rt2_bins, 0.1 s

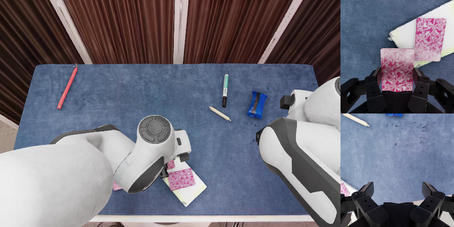R 382 -309 202, 0 0 -100, -18 -98 0, 85. L 365 29 65, 1 -1 -100, -96 -26 -1, 53. Camera 181 -1 884, 40 0 -91, 1 -100 1

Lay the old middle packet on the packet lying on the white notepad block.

0 128 128 128 128 128 128 0 123 119 127 128 128 128 214
